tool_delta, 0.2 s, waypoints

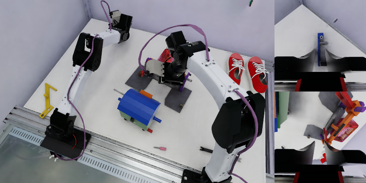R 158 651 461, -21 95 24, 4 -24 97, 36. L -122 778 895, -35 46 82, 92 -1 40, 37. Camera 800, 1 85 53, 100 -1 0

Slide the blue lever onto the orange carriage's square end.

R500509508505499511499 L500500500500500500499
